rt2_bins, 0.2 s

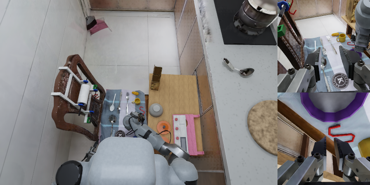R 442 -51 63, 47 -26 -85, 53 85 3, 16. L 181 195 329, 91 -19 -37, -21 -98 0, 28. Camera 28 -34 1420, 41 2 -91, 5 -100 1

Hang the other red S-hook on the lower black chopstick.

0 131 126 122 126 128 127 213 128 128 128 128 128 128 184
